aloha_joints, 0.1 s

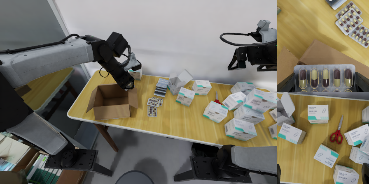R joints -14 77 97 -84 -6 -10, 275 -358 308, 45 -1 -89, -3 -100 -1, 98. L joints -32 94 82 -54 8 21, 315 84 176, 26 -33 -91, -81 -59 -2, 69. Camera -75 -2 570, 64 6 -76, 6 -100 -3
[-0.565, 1.643, 1.428, -0.945, 0.143, 0.358, 0.70, -0.244, 1.347, 1.695, -1.458, -0.103, -0.179, 1.00]

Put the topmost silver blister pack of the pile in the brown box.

[-0.377, 1.575, 1.331, -1.079, 0.341, 0.914, 0.63, -0.244, 1.347, 1.695, -1.458, -0.103, -0.179, 1.00]
